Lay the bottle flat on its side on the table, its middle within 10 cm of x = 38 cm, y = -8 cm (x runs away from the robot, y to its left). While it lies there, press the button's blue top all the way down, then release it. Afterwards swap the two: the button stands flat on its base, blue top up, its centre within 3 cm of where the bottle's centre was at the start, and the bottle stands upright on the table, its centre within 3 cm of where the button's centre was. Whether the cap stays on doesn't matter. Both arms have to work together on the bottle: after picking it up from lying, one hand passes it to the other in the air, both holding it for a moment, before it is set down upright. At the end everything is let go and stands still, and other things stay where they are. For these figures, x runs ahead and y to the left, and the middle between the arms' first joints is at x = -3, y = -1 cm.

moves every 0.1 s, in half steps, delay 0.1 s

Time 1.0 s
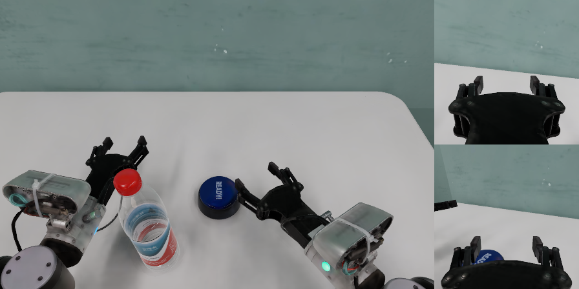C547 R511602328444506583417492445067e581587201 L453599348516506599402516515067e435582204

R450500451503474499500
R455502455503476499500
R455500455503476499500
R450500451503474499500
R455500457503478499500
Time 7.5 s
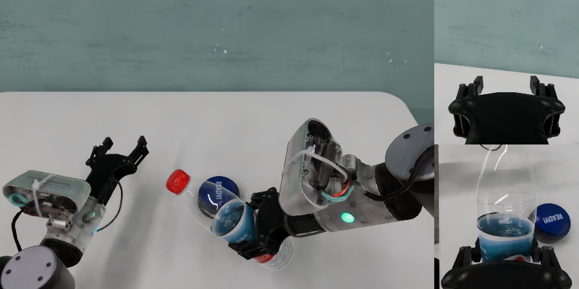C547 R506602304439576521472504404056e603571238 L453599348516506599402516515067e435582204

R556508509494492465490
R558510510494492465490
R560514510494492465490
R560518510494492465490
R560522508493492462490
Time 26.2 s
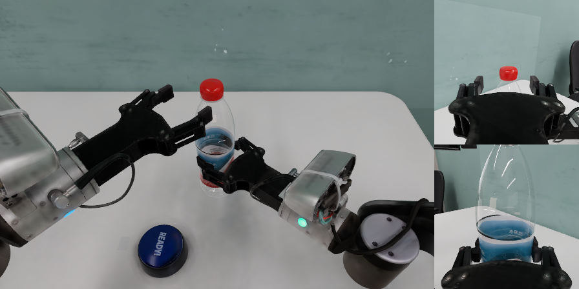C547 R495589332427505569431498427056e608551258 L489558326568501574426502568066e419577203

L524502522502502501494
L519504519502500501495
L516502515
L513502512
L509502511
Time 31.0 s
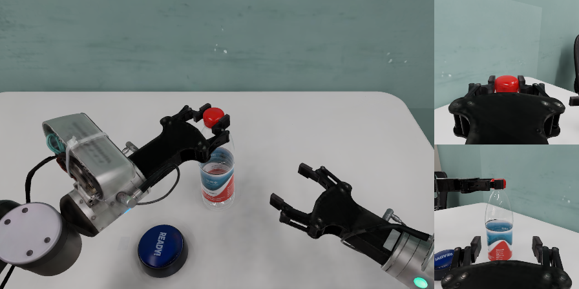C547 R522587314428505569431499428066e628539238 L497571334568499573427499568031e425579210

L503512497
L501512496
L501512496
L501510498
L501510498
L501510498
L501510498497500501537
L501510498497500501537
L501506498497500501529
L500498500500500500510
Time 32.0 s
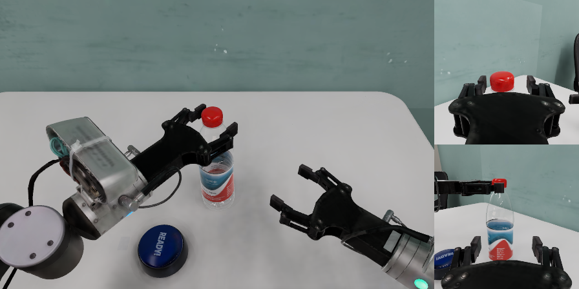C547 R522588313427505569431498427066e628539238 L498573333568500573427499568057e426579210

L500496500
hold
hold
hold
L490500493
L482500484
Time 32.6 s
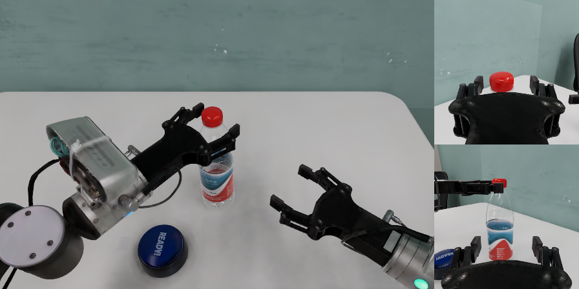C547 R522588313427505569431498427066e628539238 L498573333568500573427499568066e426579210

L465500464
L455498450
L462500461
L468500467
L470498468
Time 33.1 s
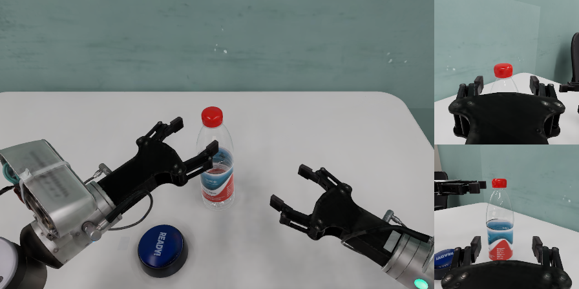C547 R522588313427505569431498427066e628539238 L490573325568500573427499568066e420577200

L470500470
L476500476
L481500481
L488500486
L489500488
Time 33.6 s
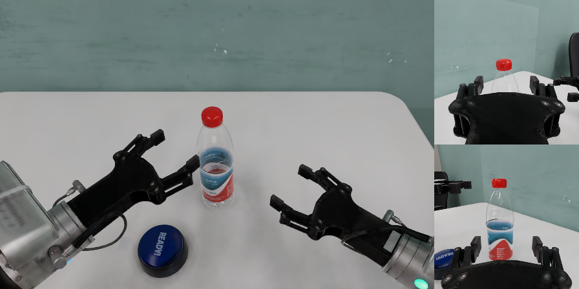C547 R522588313427505569431498427066e628539238 L484573319568500573427499568066e416574193

L489500488
L489498488
L489498488
L489498488
L494500494
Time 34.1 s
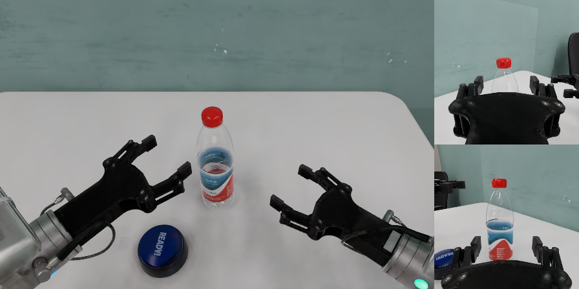C547 R522588313427505569431498427066e628539238 L481573316568500573427499568066e415572190

hold
hold
hold
hold
hold
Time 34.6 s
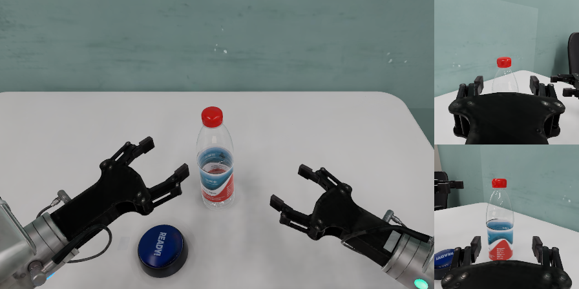C547 R522588313427505569431498427066e628539238 L481573315568500573427499568066e415572190

hold
hold
hold
hold
hold
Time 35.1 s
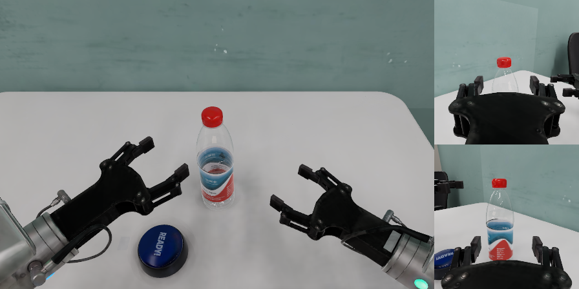C547 R522588313427505569431498427066e628539238 L481573315568500573427499568066e414572190

hold
hold
hold
hold
hold
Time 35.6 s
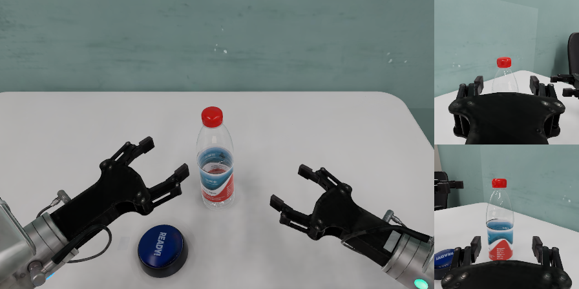C547 R522588313427505569431498427066e628539238 L481573315568500573427499568066e414572190

done
